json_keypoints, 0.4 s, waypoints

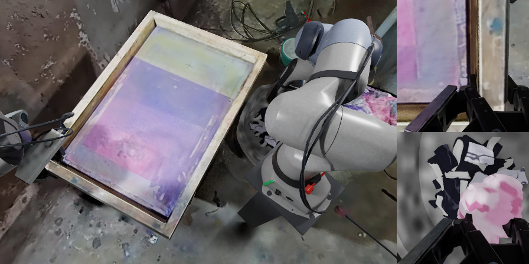R 190 -717 326, -3 1 -100, 85 53 -2, 41. L 456 186 794, -21 -7 -98, -33 95 0, 39. Camera 12 37 1624, 28 -26 -92, -68 -73 0
{"right": {"points": [192.7, -717.9, 445.8, 163.6, -733.0, 326.4, 215.4, -700.4, 325.3]}, "left": {"points": [481.0, 194.2, 911.0, 446.7, 214.0, 793.9, 466.0, 157.9, 793.8]}}

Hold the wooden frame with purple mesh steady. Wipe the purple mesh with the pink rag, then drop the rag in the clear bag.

{"right": {"points": [193.2, -718.9, 444.2, 184.0, -723.8, 324.2, 202.3, -713.2, 324.2]}, "left": {"points": [480.9, 194.0, 911.0, 453.1, 195.2, 793.8, 459.6, 176.3, 793.8]}}
